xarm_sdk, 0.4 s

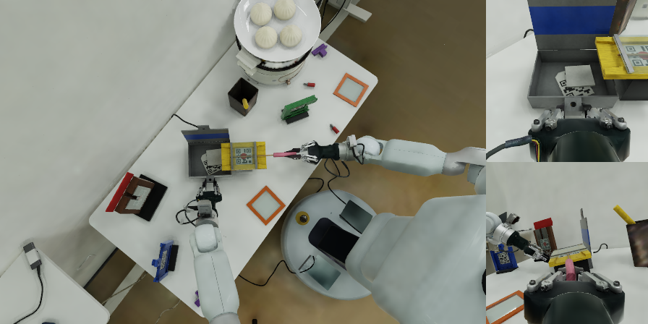R 430 -108 88, 77 64 -2, 61 -75 -26, 16. L 609 141 37, 45 -55 -70, -77 -64 0, 30. Camera 434 161 1176, 10 -13 -99, -80 -60 0
right.set_servo_cartesian([429.6, -108.3, 87.6, -95.4, -74.7, -45.3])
right.set_gripper_position(154)
left.set_servo_cartesian([609.2, 140.6, 37.2, -179.7, -45.3, -50.7])
left.set_gripper_position(278)

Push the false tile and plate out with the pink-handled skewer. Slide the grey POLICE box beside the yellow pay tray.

right.set_servo_cartesian([386.8, -145.0, 88.1, -95.8, -74.8, -45.0])
right.set_gripper_position(0)
left.set_servo_cartesian([609.4, 140.6, 37.4, -179.8, -45.3, -50.5])
left.set_gripper_position(0)
